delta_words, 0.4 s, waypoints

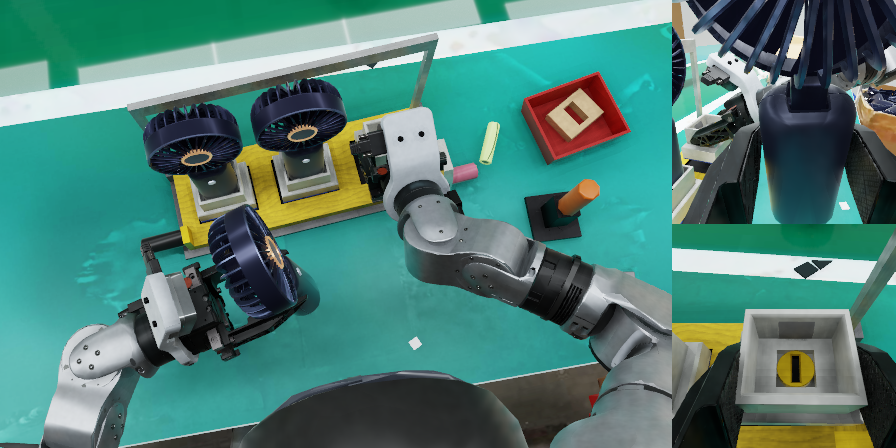R 58 660 268, -20 52 83, 97 -1 24, 50. L -44 549 91, 91 -8 40, 40 -10 -91, 40. Camera 731, 0 97 25, 100 0 0

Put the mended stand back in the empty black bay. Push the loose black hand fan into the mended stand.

R left 5 up 2 away 1 tipaway 2 tipleft 1 close 42 L left 2 up 14 away 3 tipaway 4 ccw 1 tipright 1 close 40
